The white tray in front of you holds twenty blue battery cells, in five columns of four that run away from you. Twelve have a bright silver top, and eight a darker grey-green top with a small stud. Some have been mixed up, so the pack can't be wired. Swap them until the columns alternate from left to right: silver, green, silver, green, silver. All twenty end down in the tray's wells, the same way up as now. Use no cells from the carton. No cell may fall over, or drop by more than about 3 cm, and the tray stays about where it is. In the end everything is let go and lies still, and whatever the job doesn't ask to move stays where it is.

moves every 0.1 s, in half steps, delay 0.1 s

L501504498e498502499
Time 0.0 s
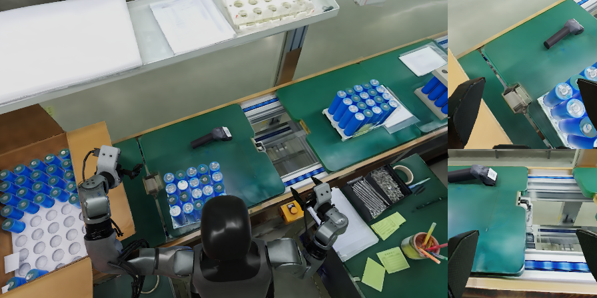C561 R568727339458527586590501544082e563735272 L425689345523560576596497474082e427677274

L504516495496506498500e494512499
L513532491494512495500e488522501
L522548486487520494500e484534506
L539554487486528496500e484542510
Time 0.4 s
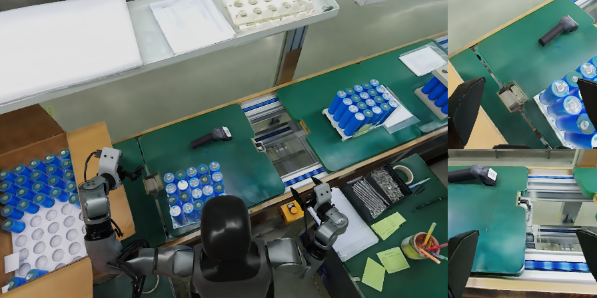C561 R568727339458527586590501544082e563735272 L427692344529561574595493469082e426680274

L555560490486536498500e485546519
L578556493487546499500e487552534
L593558494485552504500e493550550
L599564490479554512500e501540555
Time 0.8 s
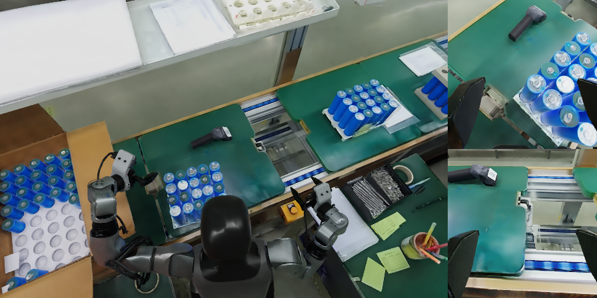C561 R568727339458527586590501544082e563735272 L439699343549562562584488447082e424688278

L606542489488556517500e508530561
L604526488495556520500e513518563
L595520484499552522500e518510558
L581510482501546522500e518502552
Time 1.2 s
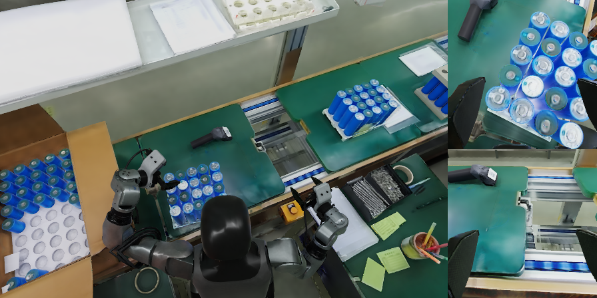C561 R568727339458527586590501544082e563735272 L459706341562569538560490421082e425694289

L560506483503536519500e519498541
L537502490502522514500e513496525
L515502496503510508500e506498511
L507498499
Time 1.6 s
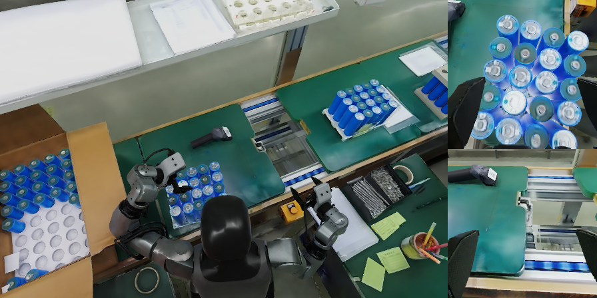C561 R568727339458527586590501544082e563735272 L469707338562574526544495410082e427694296

L503498499
L502498501
L502496501
L502496501
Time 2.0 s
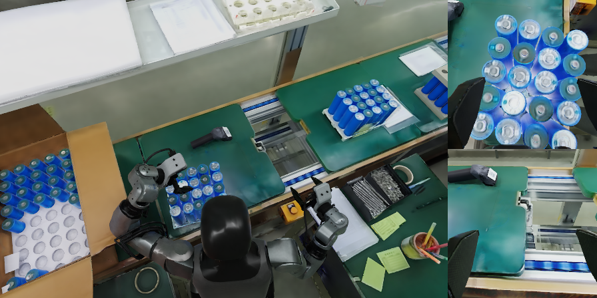C561 R568727339458527586590501544082e563735272 L470707338561575526543496410082e428694296

hold
hold
hold
hold
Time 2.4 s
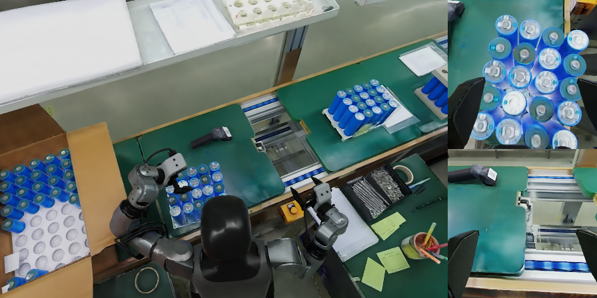C561 R568727339458527586590501544082e563735272 L470707338561575526543496410082e428694296

hold
hold
hold
L492512494497510507466
L482524487493522515466
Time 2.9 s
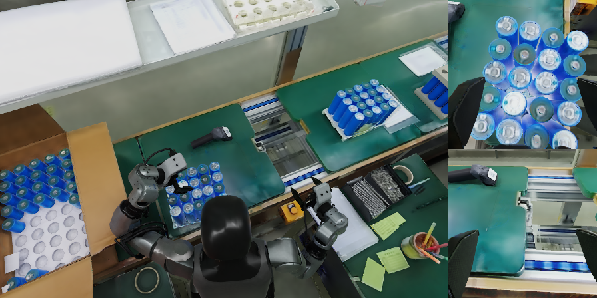C561 R568727339458527586590501544082e563735272 L470707338561575526542497409076e428694296

L478530486492526518479
L482530487493524516500
L486526487493524515500e493484481
L486524487494524513500e495482482
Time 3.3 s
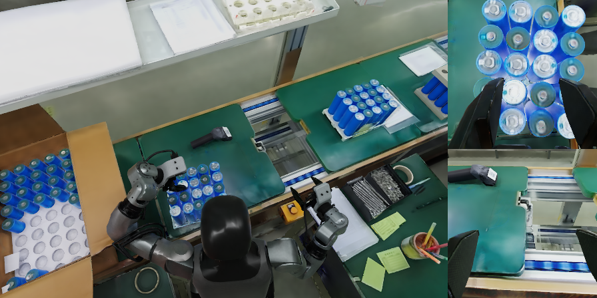C561 R568727339458527586590501544082e563735272 L467710335556581516530498405049e427692293

L489522486493524510500
L488526488493524510500
L486522487495524511500
L487522485495524511500
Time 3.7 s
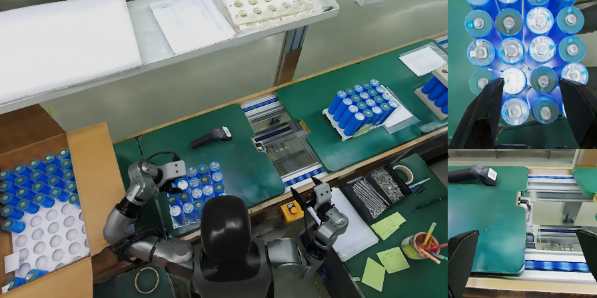C561 R568727339458527586590501544082e563735272 L464714334551586507517498401049e426689291

L489522486495524511500
L489522486496524509500
L489522486496522509500
L489524486494522508500
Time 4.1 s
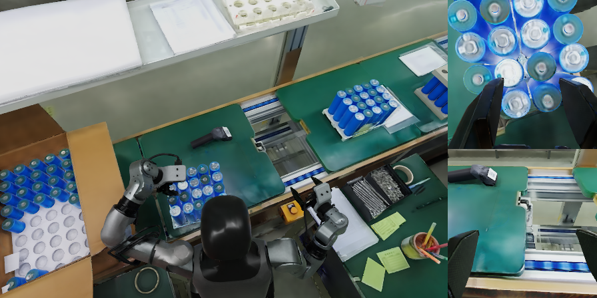C561 R568727339458527586590501544082e563735272 L461717332545590500503499400049e426686289

L491520487496522509500
L489520486497522507500
L489522486497522507500
L491520487497524507500
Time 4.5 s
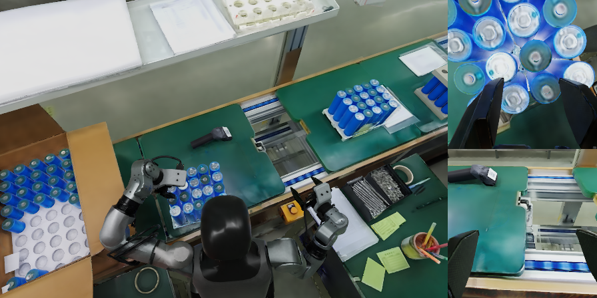C561 R568727339458527586590501544082e563735272 L459719330538592495489499401049e426684288

L489520486498528510500
L484522486498530510500
L484526486498528510500
L490520489498516505500
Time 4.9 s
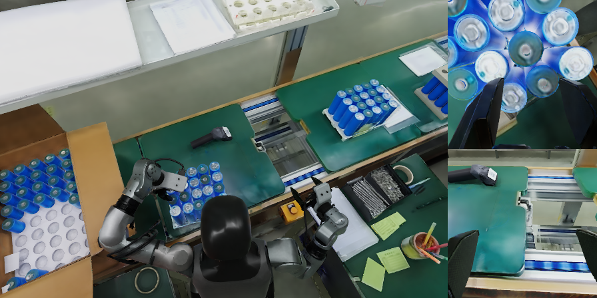C561 R568727339458527586590501544082e563735272 L457722328531594490473498404049e426682287

L491514491498514505500
L493512492500516504500
L489514491501520507500
L490516489501522507500
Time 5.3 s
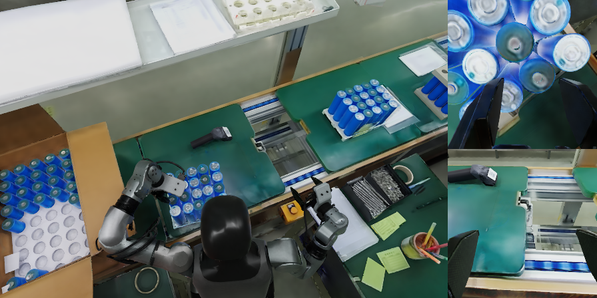C561 R568727339458527586590501544082e563735272 L455724327526596487463497407049e426682287

L493510492500516504500
L498506495499510502500
L499504497
hold
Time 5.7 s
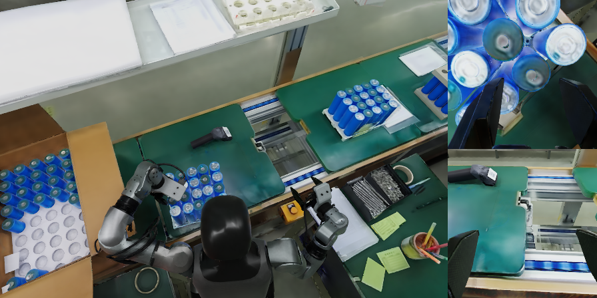C561 R568727339458527586590501544082e563735272 L454726326522597486456497410049e426682286

hold
hold
L503518499
L503534497
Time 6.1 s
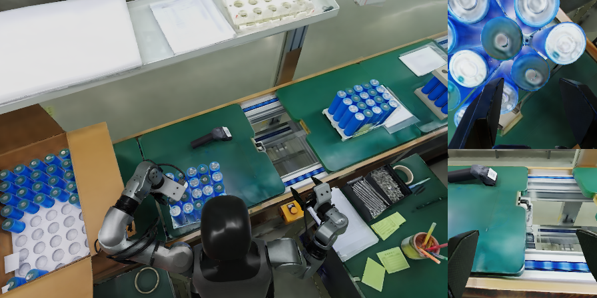C561 R568727339458527586590501544082e563735272 L454726325522597486456497410049e426682286

L507540494
L507536494
L506524496
L503514499
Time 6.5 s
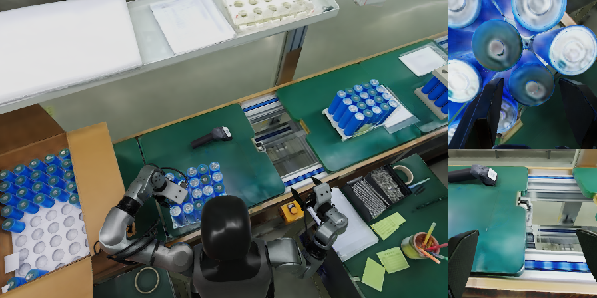C561 R568727339458527586590501544082e563735272 L455731325522596485455497411049e426683286

L501508498500498500474
L499506497500498500474
L499504497498498499486
L501504498497500501486
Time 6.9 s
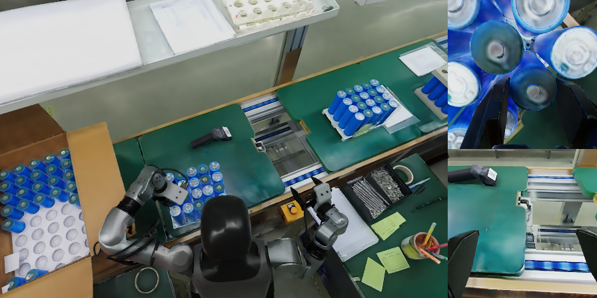C561 R568727339458527586590501544082e563735272 L455732325522597486455497411038e426683286

L501506498497500501486
L499490497
L499474497
L498464499498486499490
L500458500500474500490
L498466499501464498490
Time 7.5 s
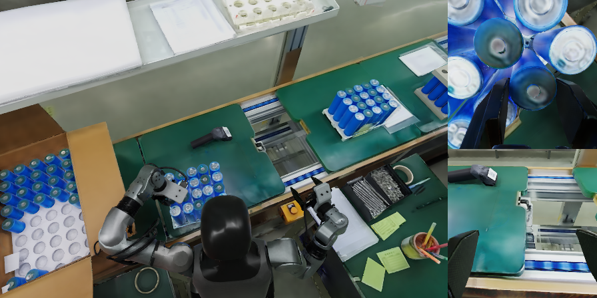C561 R568727339458527586590501544082e563735272 L454730325521597486460496409038e426682286

L497470501503460497490
L493474501503458497490
L489478500503458499490
L486482498503458499490
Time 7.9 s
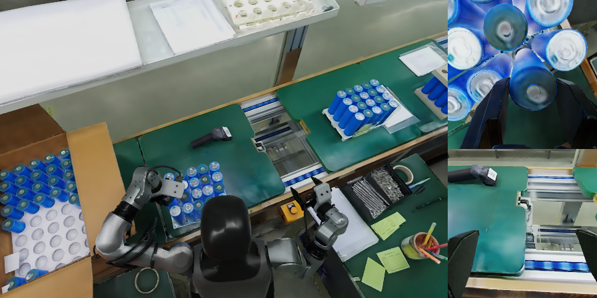C561 R568727339458527586590501544082e563735272 L452726324524597491484495401038e425682282

L485482500503460499490
L482482501504458500490
L480482500504458500490
L475482502504458500490
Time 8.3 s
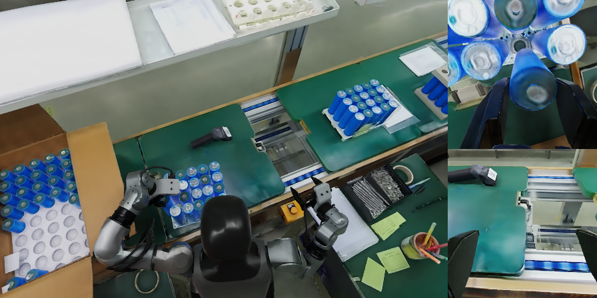C561 R568727339458527586590501544082e563735272 L449725323526597497510494401038e425683279

L472482503504458500490
L467482520506458501490
L463482534506458501490
L467484558506458501490
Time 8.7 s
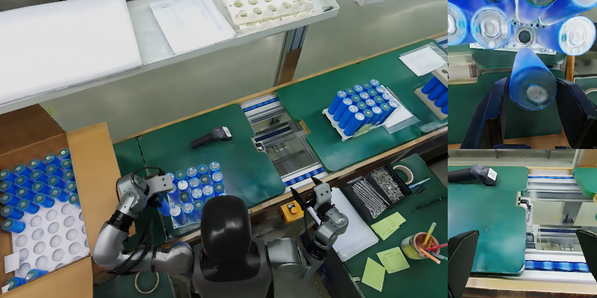C561 R568727339458527586590501544082e563735272 L444723324526597503536494407038e425683278

L472488571505456502490
L476490577504456502490
L477490575505454498490e525470557
L477488580505464498490e531472558
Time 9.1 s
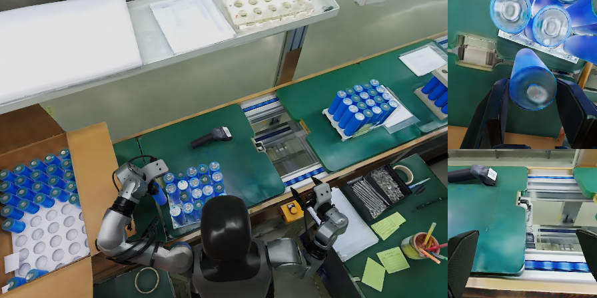C561 R568727339458527586590501544082e563735272 L439723335521597510558496418038e427680287

L475490581503474497490
L474498572501482498490
L488490576505490498490
L502486578506496496490
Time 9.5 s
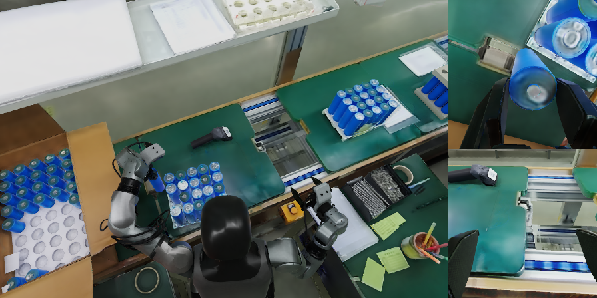C561 R568727339458527586590501544082e563735272 L435723348519598512569496428038e433678298

L530484570506498496490
L548480559508498497490
L555480544508498497490
L550484536505498498490
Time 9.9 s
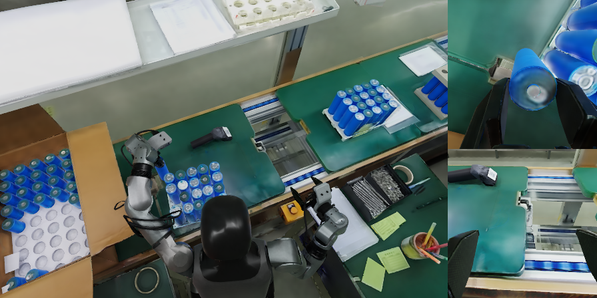C561 R568727339458527586590501544082e563735272 L441723360518598512569496428038e442679309

L541484530505496498490
L532484526505496498490
L526484520505496498490
L521484516505498498490
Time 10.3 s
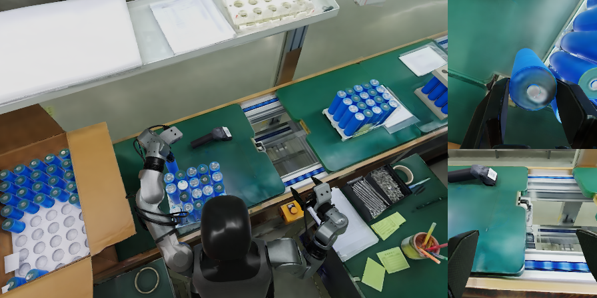C561 R568727339458527586590501544082e563735272 L449724364518598513569496428038e449680314

L516482514505498498490
L514484513
L514484513
L514484513
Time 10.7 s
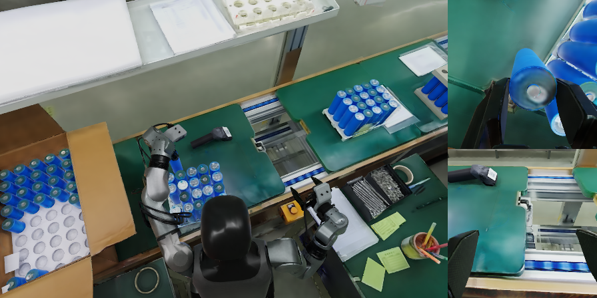C561 R568727339458527586590501544082e563735272 L452724366519597513570496429038e452681316

L514482513
L508482510
L501482507
L496484505
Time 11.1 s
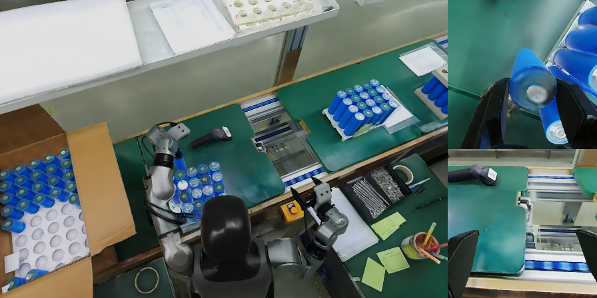C561 R568727339458527586590501544082e563735272 L455724367520597513570495429038e455681317

L498484504
L498484504
L498484504
L498484504
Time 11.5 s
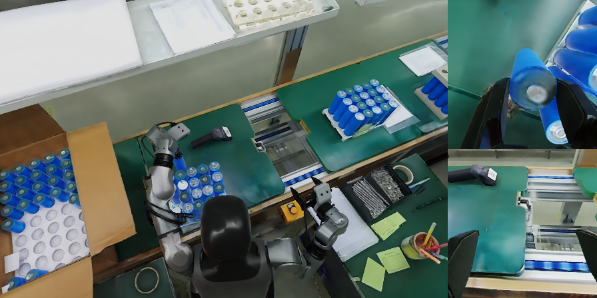C561 R568727339458527586590501544082e563735272 L455724367520597513570495429038e455681317

L498488504
L499492502
L499496502
hold
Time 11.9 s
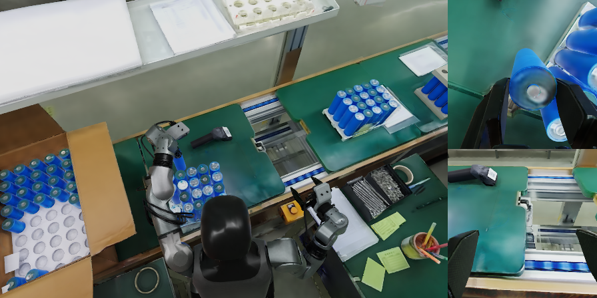C561 R568727339458527586590501544082e563735272 L455722368520597515570496429038e455681317

hold
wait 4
L502510501499500502490
L504518502498500505490
L502544501
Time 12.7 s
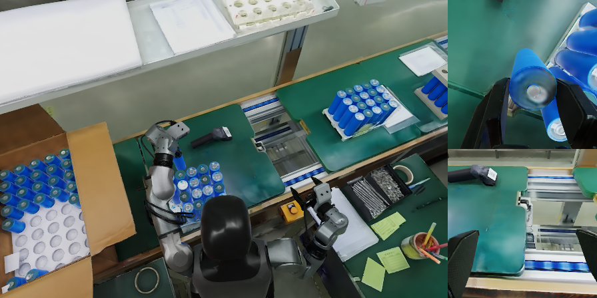C561 R568727339458527586590501544082e563735272 L455722368519597515570497428038e455681317

L497566497
L498566495
L506550496
L507532499
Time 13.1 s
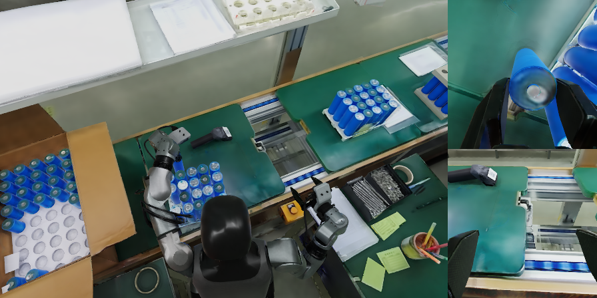C561 R568727339458527586590501544082e563735272 L453731368516598514570499429038e452684317

L503524499
L501516498
L503514497
L502510496497500497514
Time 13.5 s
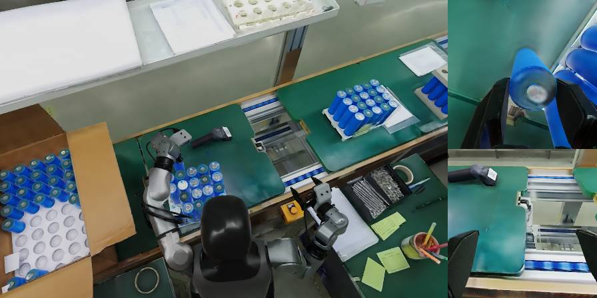C561 R568727339458527586590501544082e563735272 L454734368516598514570499428038e452685317

L503508497497500497511
L502508496497500497507
L504510495
L504510495
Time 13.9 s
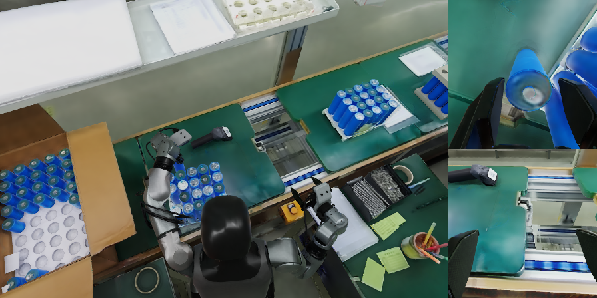C561 R568727339458527586590501544082e563735272 L454734368516598515570499428048e452685317

L502510496
L502492496
L501474498
L498460499500514500500
L496456500502528501500
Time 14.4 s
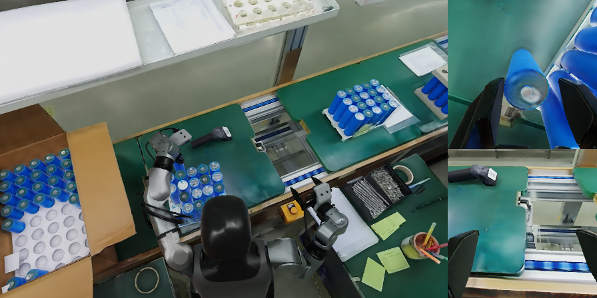C561 R568727339458527586590501544082e563735272 L455732367519597513569496428048e452685317

L497462492501540503500
L498466484501542503500
L502478470501542503500
L509490465501544503500
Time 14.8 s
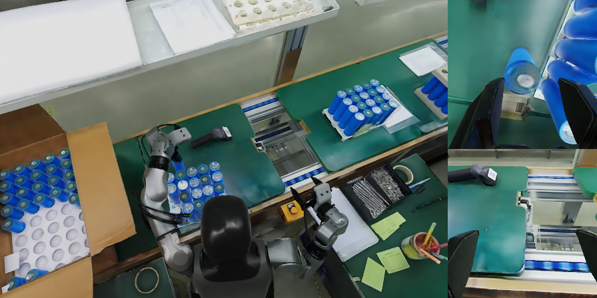C561 R568727339458527586590501544082e563735272 L455726366522597509552496415048e450682315

L515496461501546503500
L519498463502546501500
L516496464502546501500
L516496464502546501500e480482476
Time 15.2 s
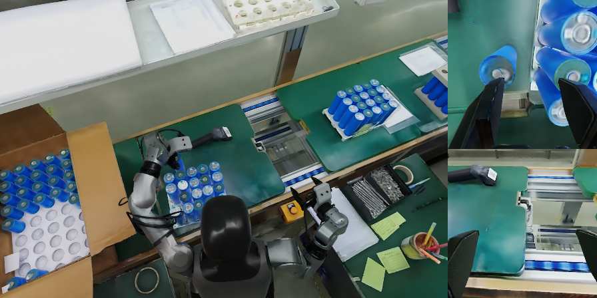C561 R568727339458527586590501544082e563735272 L456725358524597503529495404048e443679310

L516494464502546501500e485482476
L516498459499544497500
L514504460499544497500
L515498461501544498500
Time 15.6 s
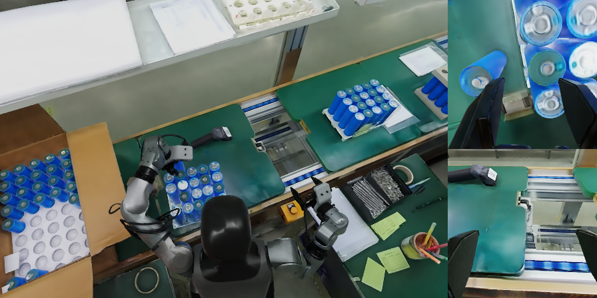C561 R568727339458527586590501544082e563735272 L457724352524597497504496400048e439677305

L515496461500546500500
L515496463502544501500
L511496476502530501500
L509496480503528499500
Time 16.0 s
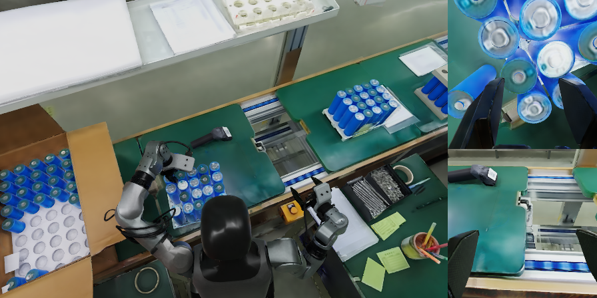C561 R568727339458527586590501544082e563735272 L459724345524597491480495402048e436677302

L510498483501526498500e501488492
L511500481501528498500e501486492
L507502484498518499500
L507510485499518497500
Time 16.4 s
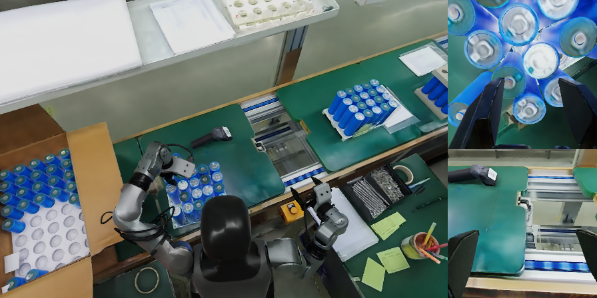C561 R568727339458527586590501544082e563735272 L460724342522597488465496406048e436676300

L508508488501518498500
L508510488501522498500
L505512489500522500500
L503508493500514500500
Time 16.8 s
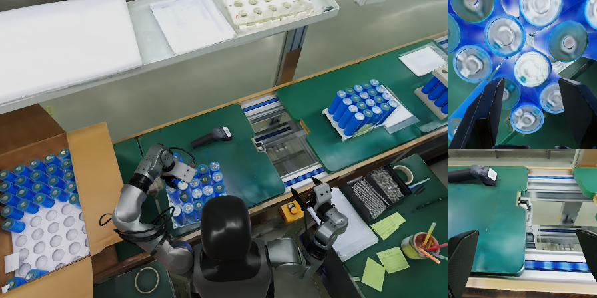C561 R568727339458527586590501544082e563735272 L461725339522597485455496411048e435676300

L502504496500506500500
hold
hold
hold
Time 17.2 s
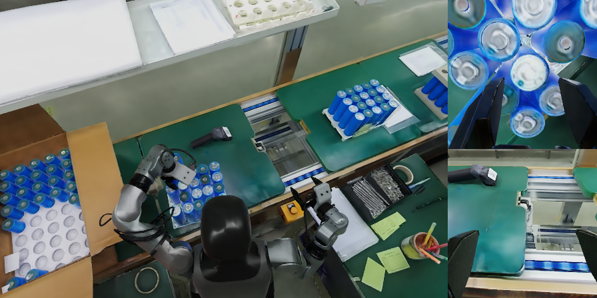C561 R568727339458527586590501544082e563735272 L461726338521597484451496413048e435676300

L503518499
L505534498
L507538499
L506534496
L503522497
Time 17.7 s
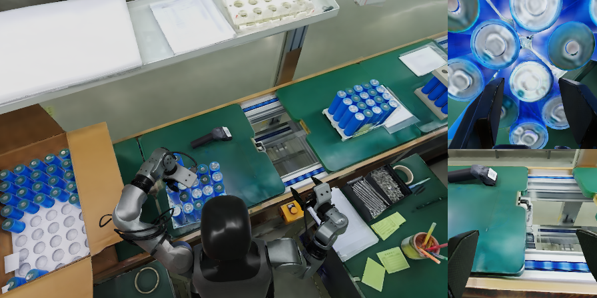C561 R568727339458527586590501544082e563735272 L462731338521596484451496413048e435677300

L503512499
L500508500500498500475
L497506501500498500475
L498504499500500500485
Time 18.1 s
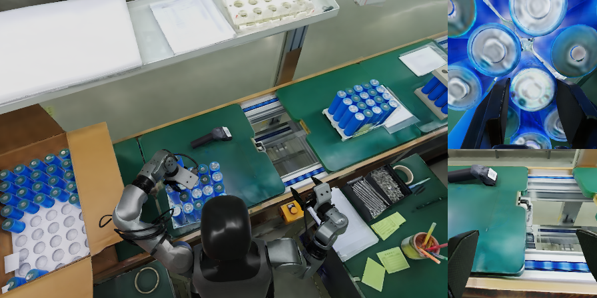C561 R568727339458527586590501544082e563735272 L463732338521596484450497413037e435678301

L498504499500500500486
L498504499497498501486e505494502
L498490499e506488501
L497474501
L497462501500488500490
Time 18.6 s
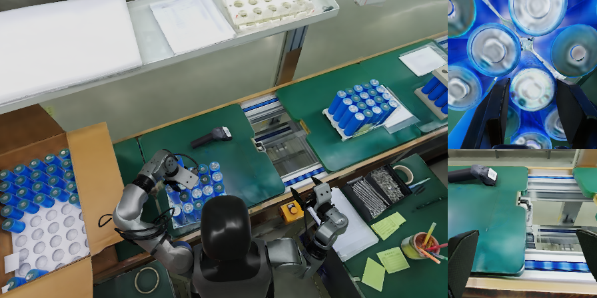C561 R568727339458527586590501544082e563735272 L462732338521597484450496413038e435677301

L500454500500478500490
L504454500501466498490
L506458501501462498490
L506458501501458498490
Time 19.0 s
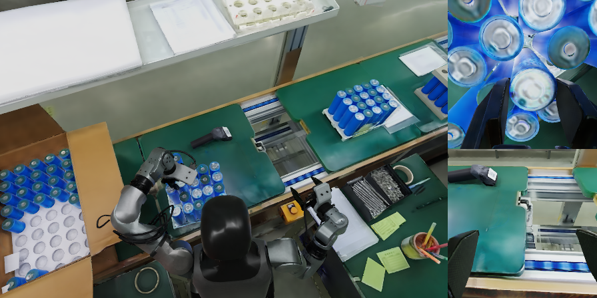C561 R568727339458527586590501544082e563735272 L461726338522597487464496407038e435674298

L506458501501458498490
L508456501502458496490
L506456501502458496490
L505456502501458498490e514470484
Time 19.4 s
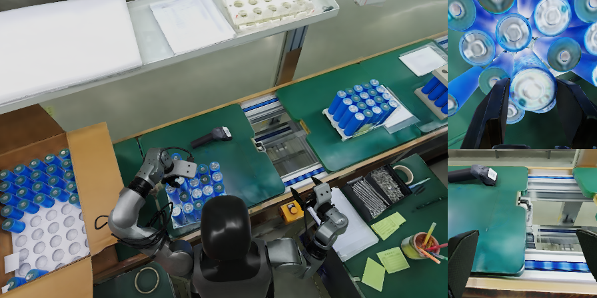C561 R568727339458527586590501544082e563735272 L461720338524597493489496401038e435671296

L505458502501458498490e515468487
L504458502501458498490
L502460501502456496490
L504458502501456498490
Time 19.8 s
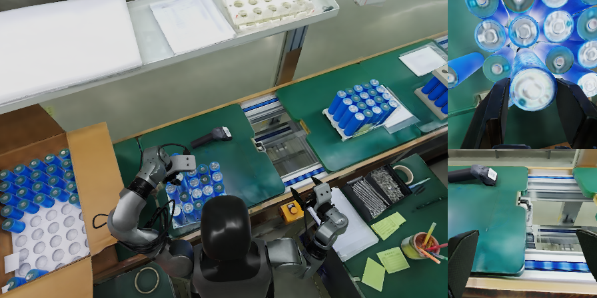C561 R568727339458527586590501544082e563735272 L461714339525597500515496401038e437666294

L505456504501456498490
L503456503503458499490
L503454503503458497490
L503452503503458497490
